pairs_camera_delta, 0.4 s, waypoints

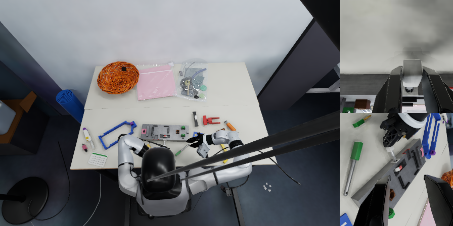R 103 158 920, -80 26 54, -55 -67 -50, 32. L -34 212 1055, 4 -3 100, -100 -3 4, 16. Camera 1046, -2 -49 -87

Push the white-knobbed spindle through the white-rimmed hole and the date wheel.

R: position x=+0 y=+0 z=+0 grip=-1 | L: position x=+1 y=-14 z=+4 rotation rx=+0.8 ry=+0.5 rz=-0.9 grip=-16
